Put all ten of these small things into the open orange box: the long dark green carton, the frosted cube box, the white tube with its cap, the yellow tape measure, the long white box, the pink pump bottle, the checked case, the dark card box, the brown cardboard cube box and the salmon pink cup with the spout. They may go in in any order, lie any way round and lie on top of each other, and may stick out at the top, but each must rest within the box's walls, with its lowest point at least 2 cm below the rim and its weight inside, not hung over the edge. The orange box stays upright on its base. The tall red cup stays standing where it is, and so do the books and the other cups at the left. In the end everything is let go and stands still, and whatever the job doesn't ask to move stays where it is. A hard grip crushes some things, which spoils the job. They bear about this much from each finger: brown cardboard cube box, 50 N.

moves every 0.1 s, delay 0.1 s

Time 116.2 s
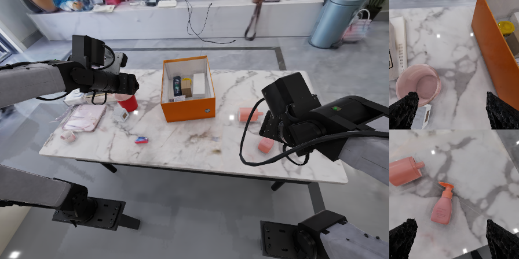C554 R556604323529579555588500453076 L429601378512572568598501481075

R493519503508512496500 L479506489505514498500
R494518503508511496500 L480509489505513498500
R495518503507511496500 L481510490504512498500
R497516503507510497500 L483513492505511497500
R498513502506509497500 L487512494505510497500
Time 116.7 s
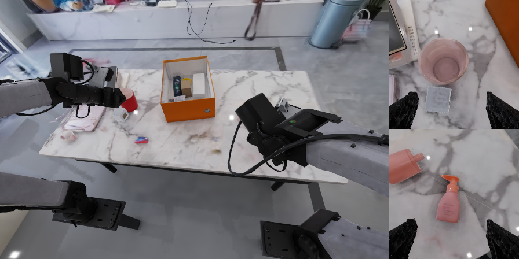C554 R551613323535576555584500446076 L415610372516574565597501476075

R500509502506507497500 L493507497506509497500
R500507501505506496500 L498505501507509498500
R502507500504505496500 L500505503507508498500
R502507499503504496500 L501507503506507498500
R503506499503504496500 L501508503505507497500
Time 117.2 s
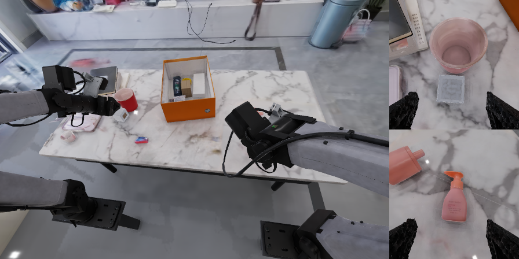C554 R549616324538574556581503441076 L409615369517574565596501473075

R504505499502503495500 L503506503504507497500
R505505499502503495500 L504506503504506497500
R505505498502502495500 L506506503504506497500
R504506498501502495500 L506508503503506497500
R504506498501502495500 L504509503503505497500
